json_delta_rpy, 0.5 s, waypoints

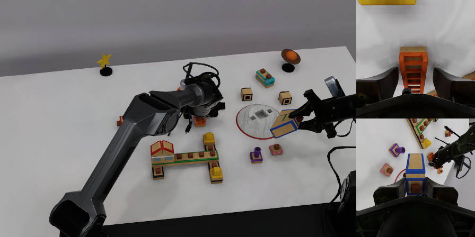R 289 -257 158, 40 64 -66, 44 50 75, 31. L 473 -18 19, 49 2 -87, 0 100 2, 53. Camera -489 151 1047, 68 -7 -73, -11 -99 0

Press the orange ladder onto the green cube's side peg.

{"right": {"position": {"x": -0.1, "y": 0.1, "z": -0.1}, "rotation": {"roll": 0.0, "pitch": 0.0, "yaw": 0.1}, "grip": 0.00}, "left": {"position": {"x": 4.7, "y": -1.1, "z": 1.5}, "rotation": {"roll": -0.9, "pitch": -0.8, "yaw": -0.3}, "grip": 0.54}}
